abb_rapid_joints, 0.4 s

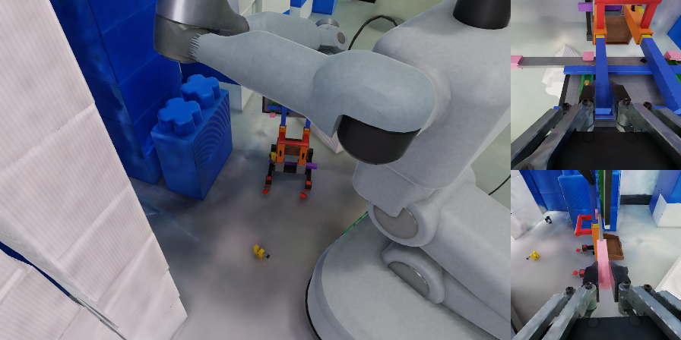R joints 40 -42 -122 121 35 11 -27, 243 -259 316, 66 57 -49, 64 -77 -4, 14. L joints -33 -74 82 -114 48 -22 50, 373 -134 368, 30 -36 -88, 76 65 0, 16. Camera -143 566 1000, 50 -44 -75, -66 -75 0
T_ROB_R: MoveAbsJ [40.0,-41.6,-122.4,121.1,34.9,11.4,-26.8], vmax, fine, tool0;
T_ROB_R: g_MoveTo 14.1;
T_ROB_L: MoveAbsJ [-33.2,-73.9,82.5,-114.2,47.9,-22.4,50.3], vmax, fine, tool0;
T_ROB_L: g_MoveTo 16.0;

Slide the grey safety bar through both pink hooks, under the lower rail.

T_ROB_R: MoveAbsJ [42.1,-40.4,-124.2,121.5,34.8,10.0,-25.3], vmax, fine, tool0;
T_ROB_R: g_MoveTo 0.0;
T_ROB_L: g_MoveTo 0.0;
